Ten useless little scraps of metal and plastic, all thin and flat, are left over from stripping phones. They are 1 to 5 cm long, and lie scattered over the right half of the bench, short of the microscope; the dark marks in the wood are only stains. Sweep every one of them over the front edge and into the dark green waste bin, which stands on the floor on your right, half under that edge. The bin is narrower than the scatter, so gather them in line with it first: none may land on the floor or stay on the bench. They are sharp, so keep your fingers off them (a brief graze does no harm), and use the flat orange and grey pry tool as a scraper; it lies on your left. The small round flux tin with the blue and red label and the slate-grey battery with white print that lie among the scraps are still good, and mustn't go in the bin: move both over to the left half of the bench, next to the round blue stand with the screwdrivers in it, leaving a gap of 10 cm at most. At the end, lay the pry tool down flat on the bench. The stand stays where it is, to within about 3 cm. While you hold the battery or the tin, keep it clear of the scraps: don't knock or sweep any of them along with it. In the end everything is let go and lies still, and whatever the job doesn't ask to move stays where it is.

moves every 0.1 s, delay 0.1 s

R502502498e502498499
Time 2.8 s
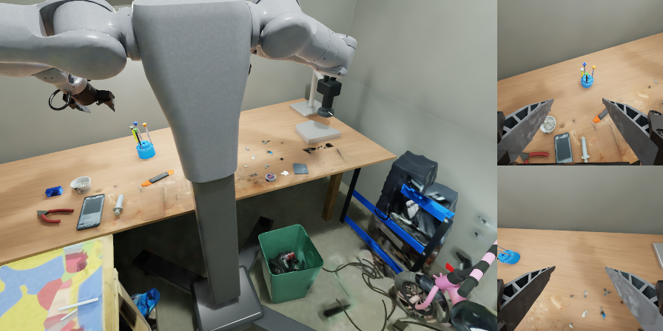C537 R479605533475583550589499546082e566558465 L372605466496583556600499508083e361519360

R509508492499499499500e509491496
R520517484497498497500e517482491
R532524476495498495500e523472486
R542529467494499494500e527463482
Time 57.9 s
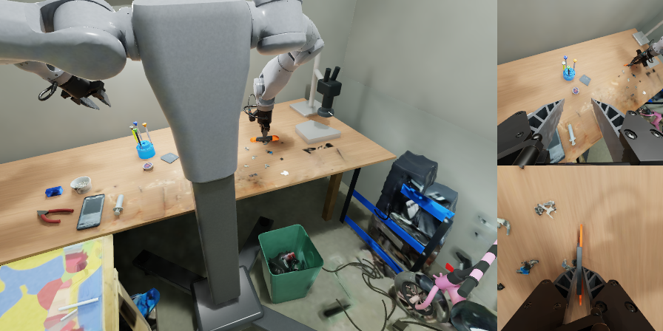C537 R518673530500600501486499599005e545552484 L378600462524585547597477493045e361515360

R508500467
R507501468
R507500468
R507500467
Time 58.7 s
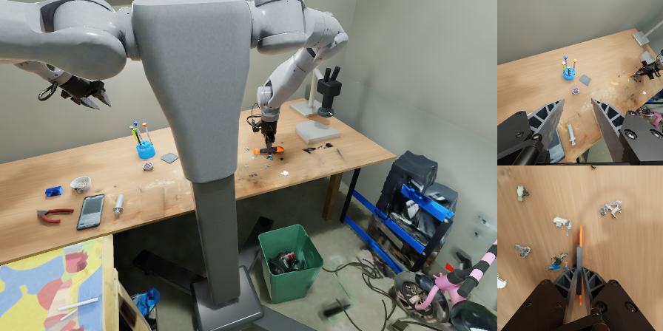C537 R521673505500600500486500599005e560548477 L378600462524585547597477493045e361515360

R507501467
R506501468
R507501467
R507500466
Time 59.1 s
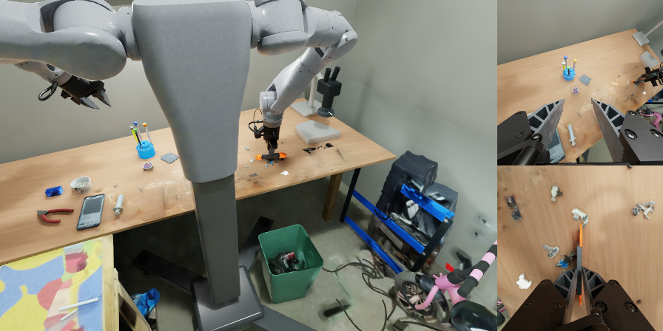C537 R523673493500600501486499599005e565546472 L378600462524585547597477493045e361515360

R507500466
R506501467
R506501467
R507501466
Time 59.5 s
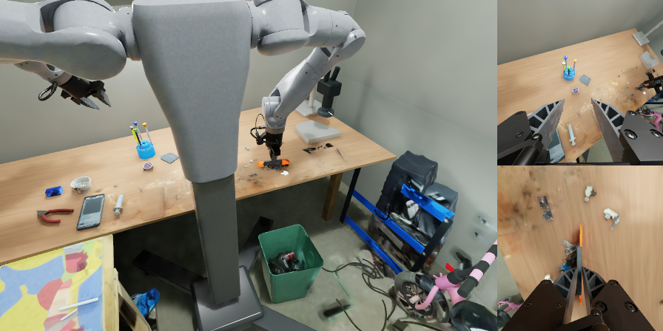C537 R525673481500600501486499599005e569546468 L378600462524585547597477493045e361515360

R507500465
R508500465499495500496
R508501465499490500496
R508501467499489500496
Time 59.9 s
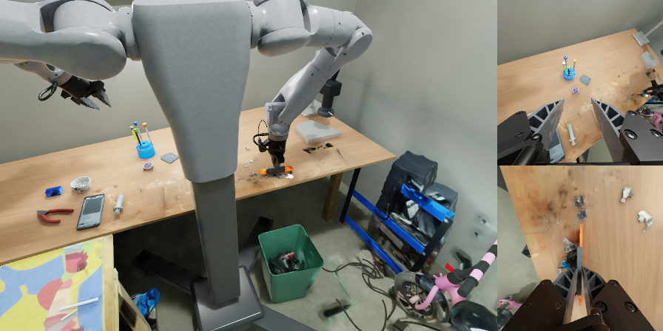C537 R527673469500600501481499598005e572545465 L378600462524585547597477493045e361515360

R508500467499488499496
R510500469498492499496
R510500472498496500496
R509500476
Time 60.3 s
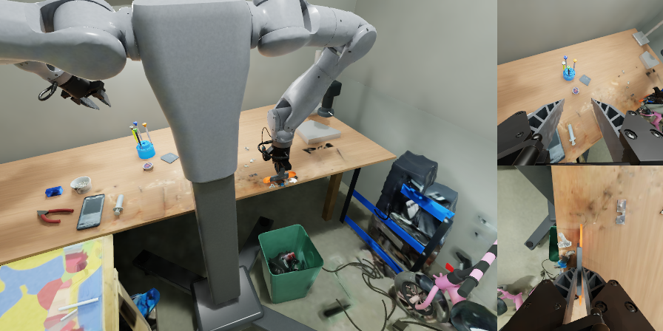C537 R530673458500600501467499594005e574545463 L378600462524585547597477493045e361515360

R509500476
R509500477
R510500477
R510498477
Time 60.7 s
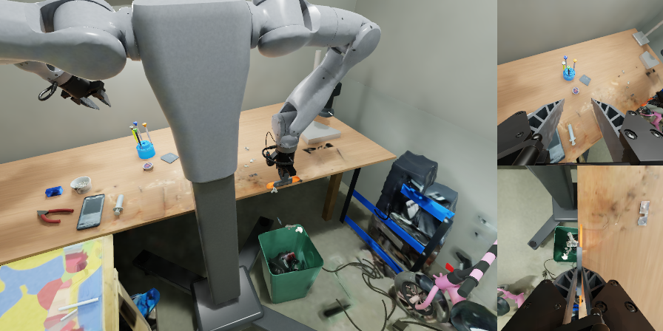C537 R532673450499600501466499594005e576544460 L378600462524585547597477493045e361515360

R509495478
R506481490
R505469500500499499496
R505462522501499500496
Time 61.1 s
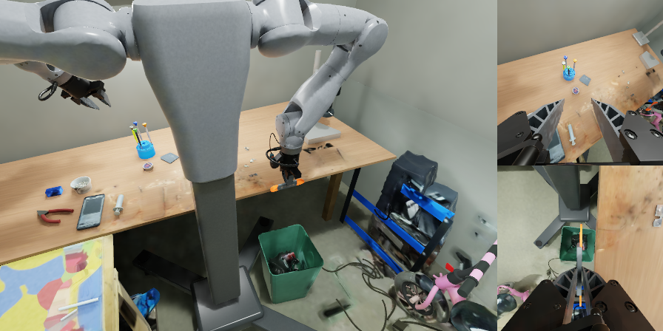C537 R535668443500600499464501593005e579540455 L378600462524585547597477493045e361515360

R505459534501499500496
R505457545503500500496
R504456544503499501496
R503474528
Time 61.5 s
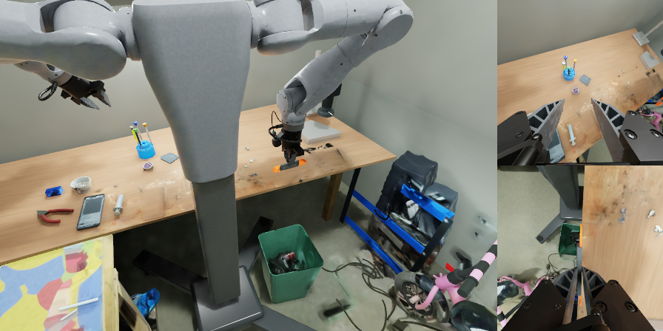C537 R537652454500600498461502592005e586530443 L378600462524585547597477493045e361515360

R502492512
hold
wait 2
R490502512
R480505522
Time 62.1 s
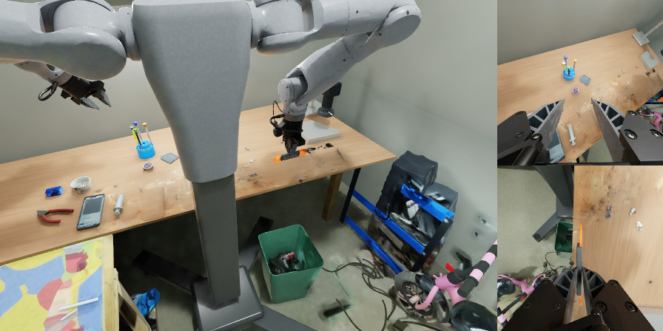C537 R537648460500600500461500592005e587528439 L378600462524585547597477493045e361515360

R474507529
R482505519
R482505520
R479506524
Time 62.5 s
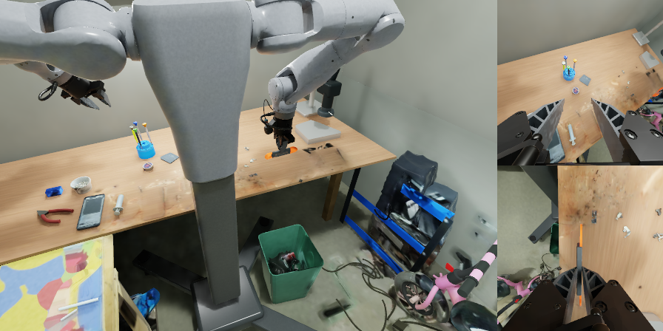C537 R530650468500600500461500592005e583533450 L378600462524585547597477493045e361515360

R474507530
R482505519
R482505519501498500496
R479506523
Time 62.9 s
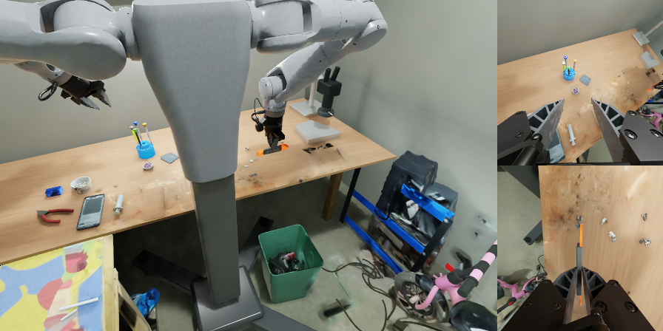C537 R522653476500600500461500592005e577537460 L378600462524585547597477493045e361515360

R474507529
R483504518
R483504518
R479506523500499500496
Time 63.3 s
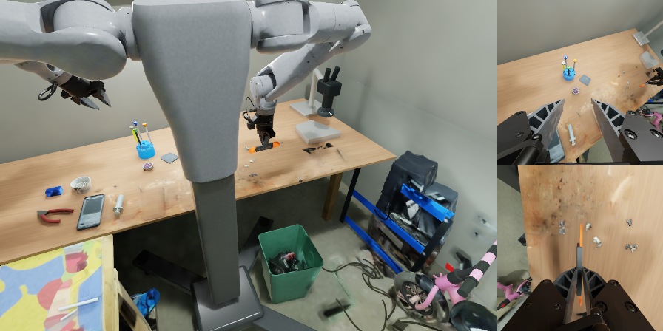C537 R514655485500600500460500592005e571540468 L378600462524585547597477493045e361515360

R474507529
R482505518
R482505517
R479507521
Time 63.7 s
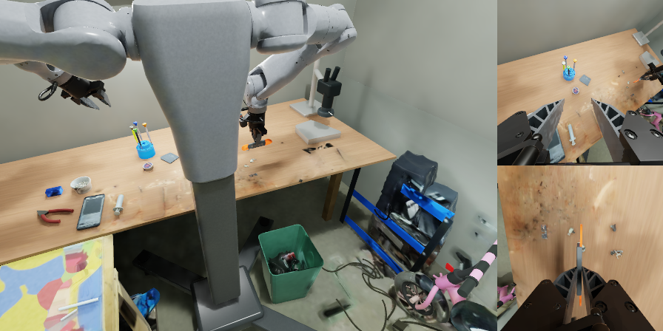C537 R507657494500600500460500592005e563543475 L378600462524585547597477493045e361515360

R474507527
R483505516
R482505516500498500496
R479507521
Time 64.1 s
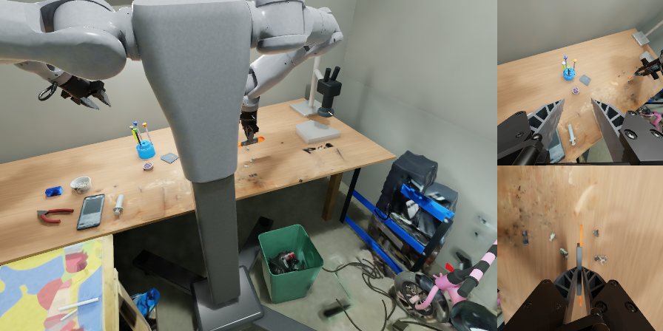C537 R499660502500600500459500591005e555546480 L378600462524585547597477493045e361515360

R473507527
R482505516
R482507515
R480511520
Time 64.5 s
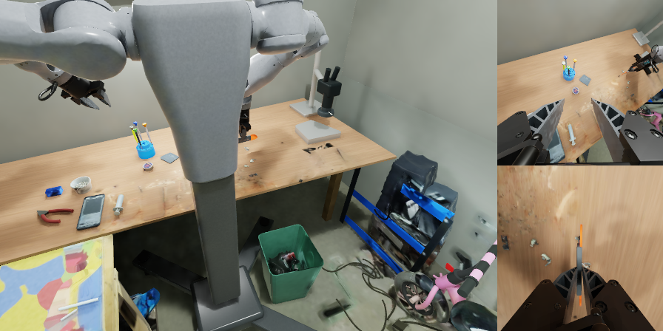C537 R492662511500600500458500591005e546549485 L378600462524585547597477493045e361515360

R477510522
R482516515
R485523512
R491522506
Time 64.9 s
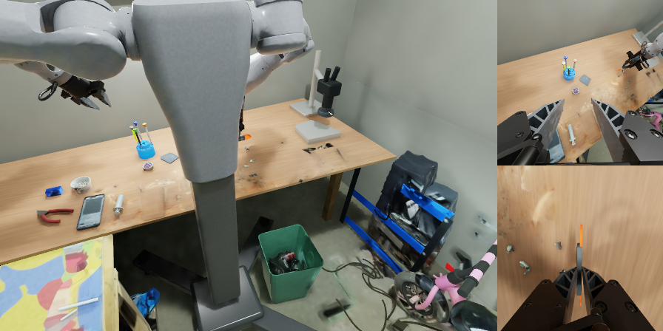C537 R485667519500600500458499591005e536553487 L378600462524585547597477493045e361515360

R494516502
R498510499
R499506497
R503503490
